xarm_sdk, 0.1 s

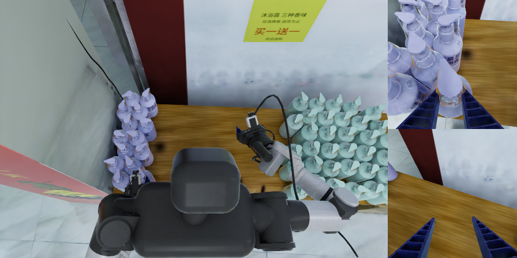R 415 -232 260, 75 27 -61, 34 -94 0, 62. L 193 229 192, 78 6 -62, 7 -100 -1, 33. Camera -40 3 1474, 34 -1 -94, -1 -100 0
right.set_servo_cartesian([415.2, -232.3, 260.5, -179.9, -52.5, 19.9])
right.set_gripper_position(508)
left.set_servo_cartesian([193.2, 229.3, 191.8, -179.4, -51.6, 3.5])
left.set_gripper_position(269)

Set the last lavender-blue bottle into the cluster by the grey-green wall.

right.set_servo_cartesian([415.3, -232.5, 260.3, -179.9, -52.5, 19.9])
right.set_gripper_position(512)
left.set_servo_cartesian([192.8, 233.7, 194.7, -180.0, -51.9, 4.9])
left.set_gripper_position(0)
